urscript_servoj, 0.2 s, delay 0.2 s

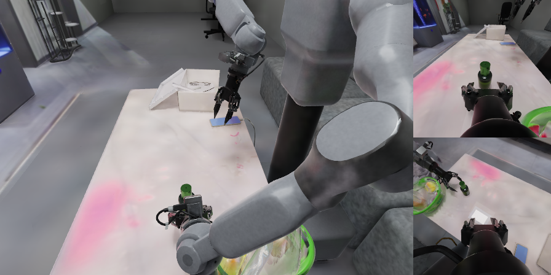R joints 24 53 -91 135 124 -8 65, 289 -27 235, 32 20 -93, 53 -84 1, 58. L joints 16 -36 61 -57 -44 -29 50, 418 242 67, 9 -78 -62, -99 -12 0, 87. Camera 396 708 713, -6 -79 -61, -100 7 0
servoj([0.4180, 0.9314, -1.5854, 2.3494, 2.1706, -0.1480, 1.1295]) # right
rq_move(86) # right
servoj([0.2776, -0.6360, 1.0732, -1.0005, -0.7726, -0.5085, 0.8800]) # left
rq_move(3) # left

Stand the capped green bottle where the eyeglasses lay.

rq_move(85) # right
servoj([0.2571, -0.5227, 1.0158, -1.0811, -0.7848, -0.4877, 0.9573]) # left
rq_move(1) # left
